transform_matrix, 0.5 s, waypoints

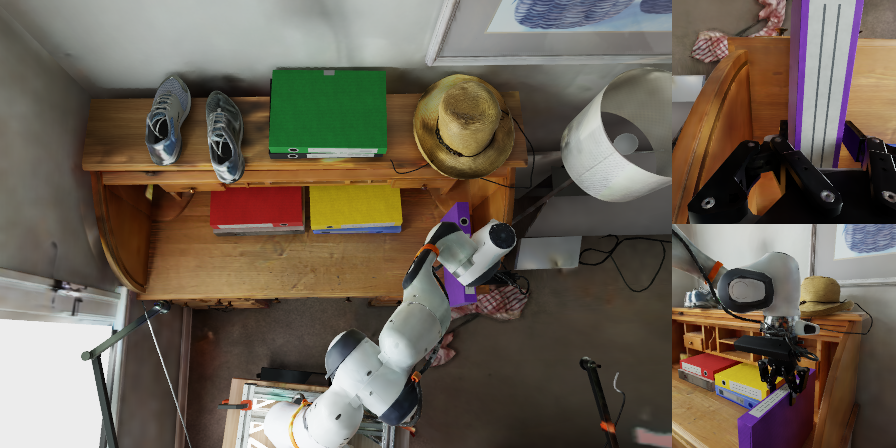R 546 -419 385, 1 -1 -100, -12 99 -1, 56. Camera 261 -41 1794, 24 3 -97, 10 -99 0
matrix: -0.993 -0.119 0.009 0.546 -0.119 0.993 -0.010 -0.419 -0.008 -0.011 -1.000 0.385; gripper: 0.056

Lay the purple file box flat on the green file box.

matrix: -0.994 -0.108 0.004 0.570 -0.108 0.994 0.001 -0.418 -0.004 0.000 -1.000 0.382; gripper: 0.016
